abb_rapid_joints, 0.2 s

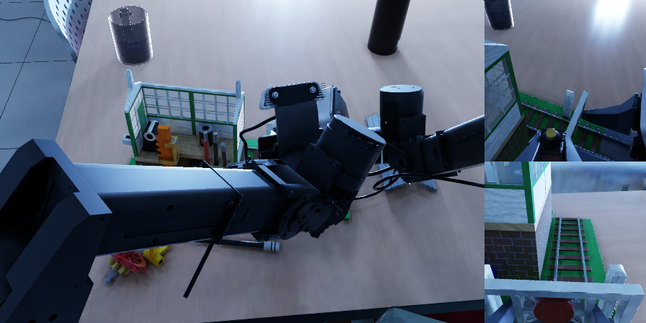R joints 8 139 87 27 -67 -25, 510 -65 50, 19 97 -18, 98 -19 1, 49. L joints -54 127 95 -1 -58 -30, 445 -44 136, 93 16 -33, 17 -98 1, 14. Camera -55 22 601, 70 -2 -72, -3 -100 0
T_ROB_R: MoveAbsJ [8.1,138.8,86.7,27.4,-67.3,-25.4], vmax, fine, tool0;
T_ROB_R: g_MoveTo 49.4;
T_ROB_L: MoveAbsJ [-54.0,127.2,95.2,-1.1,-58.3,-29.6], vmax, fine, tool0;
T_ROB_L: g_MoveTo 14.3;

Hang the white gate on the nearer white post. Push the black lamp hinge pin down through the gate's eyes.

T_ROB_R: g_MoveTo 7.0;
T_ROB_L: MoveAbsJ [-53.9,127.7,95.3,-1.0,-57.9,-29.7], vmax, fine, tool0;
T_ROB_L: g_MoveTo 0.0;
